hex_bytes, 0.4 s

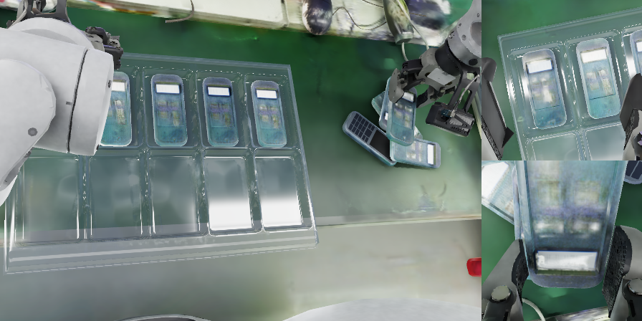R 542 625 392, -2 99 -12, -98 0 20, 54. L -31 498 317, 4 73 68, 100 0 -6, 77. Camera 704, 31 89 33, 94 -33 0

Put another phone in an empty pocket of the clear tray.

A029F97D082F80171FE378008008008008008005F0
